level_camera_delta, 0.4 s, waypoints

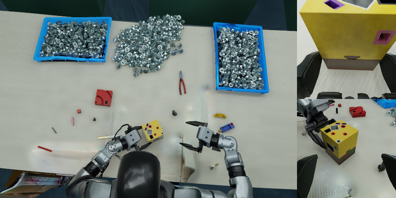R 157 1009 186, -89 35 31, 33 0 94, 81. L -2 1123 196, 83 41 39, 42 0 -91, 72. Camera 1158, 1 95 31, 100 -1 0

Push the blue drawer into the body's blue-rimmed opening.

R500500500500500500501 L502501497500488500459
